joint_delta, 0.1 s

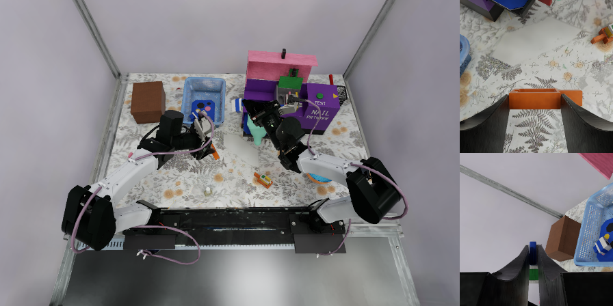R joints 38 80 37 51 13 61, 351 -40 286, 90 41 15, 31 -36 -88, 7. L joints -26 65 41 -10 32 22, 258 93 161, 40 -78 -48, -90 -44 -2, 55. Camera -193 41 940, 47 -2 -88, -1 -100 2

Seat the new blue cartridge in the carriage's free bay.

R496482504536511498493 L506513494473490499458
